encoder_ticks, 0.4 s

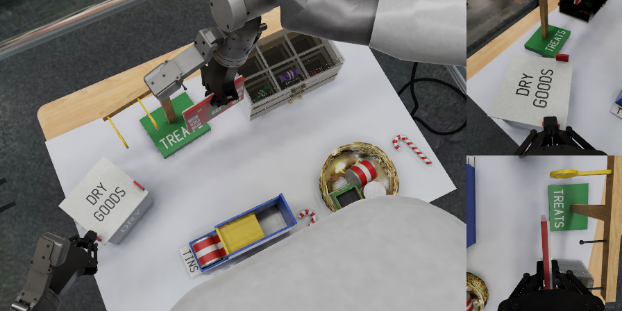R joints 66 33 -83 -82 6 36 66, 434 -79 227, -3 25 -97, 99 14 0, 10. L joints 18 67 34 -98 -39 -10 -16, 318 232 134, 54 -61 -57, -75 -66 -1, 0. Camera 123 31 1012, 24 -12 -96, -44 -90 0
2803,2425,1098,1119,2122,2456,2803,10,2251,2816,2435,935,1608,1935,1871,0

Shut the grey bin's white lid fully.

2803,2425,1098,1119,2122,2455,2802,0,2239,2794,2442,959,1621,1928,1860,0
